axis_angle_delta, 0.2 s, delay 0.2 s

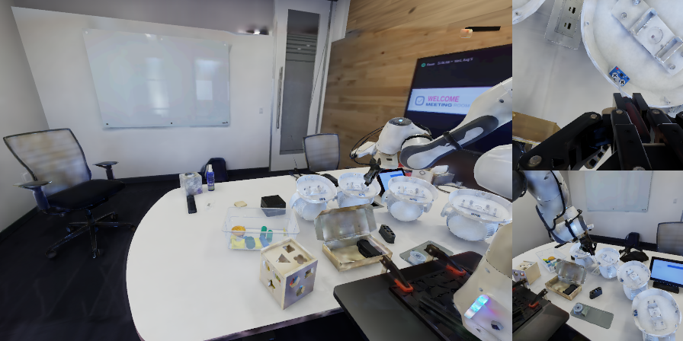R 579 -183 263, 38 -16 -91, 28 -92 28, 14. Camera -150 634 655, 89 -29 -35, -29 -96 3

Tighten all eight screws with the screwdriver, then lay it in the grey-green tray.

position: 0.7 0.0 -1.0; rotation: -0.99 -0.10 -0.05 0.1; gripper: 0.0
